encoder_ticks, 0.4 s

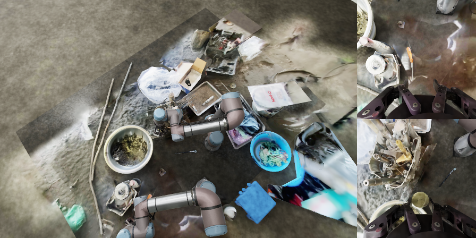R joints -32 -82 -106 -78 93 -35, 462 -146 289, 5 8 -100, -84 54 0, 53. L joints 150 -82 91 -99 -90 -36, 446 547 273, 0 0 -100, -87 50 0, 75. Camera 227 220 1683, 8 -33 -94, -97 -23 0
1683,1111,844,1161,3111,1652,53,3750,1118,3083,927,1026,1640,75

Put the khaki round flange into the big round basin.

1737,845,1051,1195,3084,1705,43,3750,1118,3083,927,1026,1640,75
